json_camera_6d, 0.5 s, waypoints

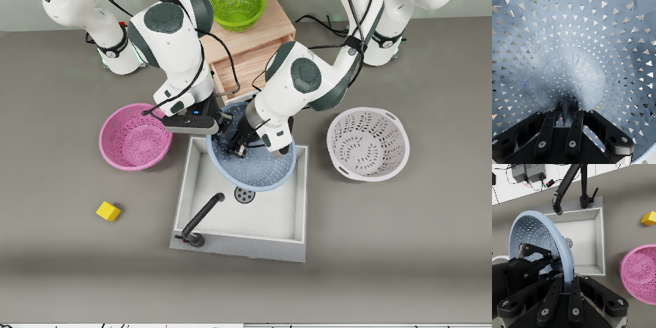R -84 -78 796, 16 49 86, -97 -6 22, 12. L -40 -50 838, -44 33 83, -21 87 -46, 35. Camera 1026, -4 -34 -94
{"right": {"position": [-0.084, -0.078, 0.796], "rotation": [-0.157, 0.868, -0.471, -0.975, -0.059, 0.216], "gripper": 0.012}, "left": {"position": [-0.040, -0.050, 0.838], "rotation": [0.874, 0.374, 0.310, -0.208, 0.865, -0.456], "gripper": 0.035}}

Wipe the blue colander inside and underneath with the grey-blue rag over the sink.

{"right": {"position": [-0.084, -0.079, 0.801], "rotation": [-0.150, 0.871, -0.467, -0.976, -0.056, 0.210], "gripper": 0.000}, "left": {"position": [-0.006, 0.014, 0.839], "rotation": [0.895, 0.321, 0.308, -0.153, 0.872, -0.464], "gripper": 0.000}}
